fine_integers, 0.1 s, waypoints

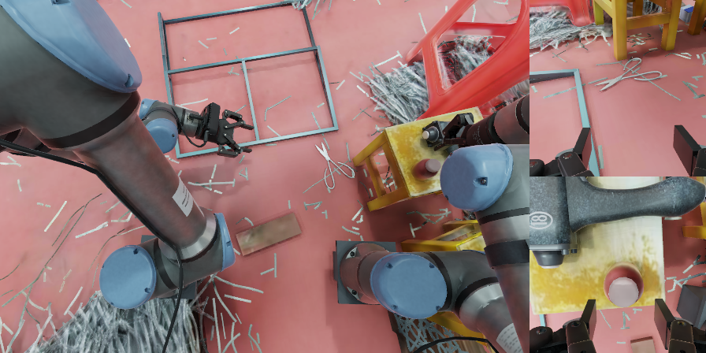R 260 -387 377, -1 0 -100, -99 -17 0, 52. L 384 62 153, -5 -89 -46, -100 5 0, 72. Camera 77 5 945, 23 1 -97, 3 -100 0
25964,-38722,37666,24035,-20228,-109,5173,38419,6179,15349,15060,-15838,9139,7178

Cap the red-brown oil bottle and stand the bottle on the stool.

26643,-38097,42494,24026,-20245,-82,5226,38418,6178,15349,15071,-15830,9165,7208
